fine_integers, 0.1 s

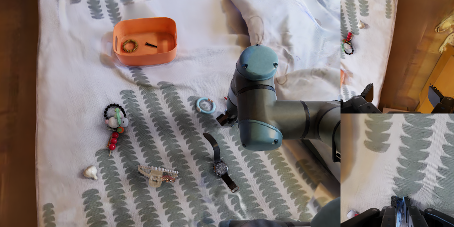R 362 -299 29, 1 -8 -100, -17 98 -8, 14. L 375 321 430, 48 1 -88, 1 100 2, 88. Camera 144 3 760, 39 -17 -91, -39 -92 0
36181,-29860,2900,-2635,31221,-1277,1425,37525,32088,42960,229,26424,168,8754

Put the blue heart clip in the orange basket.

36180,-29859,2927,-2585,31224,-1276,0,37526,32088,42961,229,26424,168,8760
